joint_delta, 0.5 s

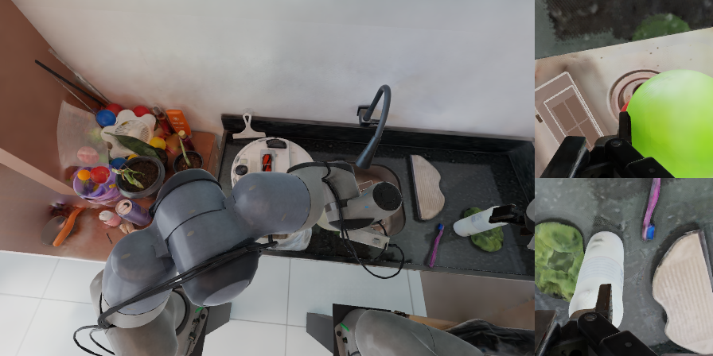R joints -13 -32 -31 -145 -15 127 -15, 311 -612 287, 16 -6 -98, 33 94 0, 75. L joints -44 31 -15 -107 23 145 -66, 363 -265 79, 16 -8 -98, 17 98 -5, 66. Camera 66 18 949, 44 5 -90, 10 -99 0

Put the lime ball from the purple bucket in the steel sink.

R500500500500500500500501 L497718519672499523523489
